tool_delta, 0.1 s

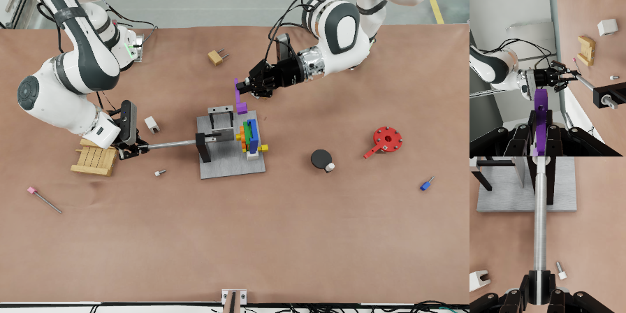R -321 756 313, 33 94 4, 12 0 -99, 26. L 7 598 426, -95 15 -26, 18 98 -11, 16. Camera 932, -2 94 34, 100 2 0

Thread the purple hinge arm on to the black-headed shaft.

R500500500500500500474 L508548537505499484484
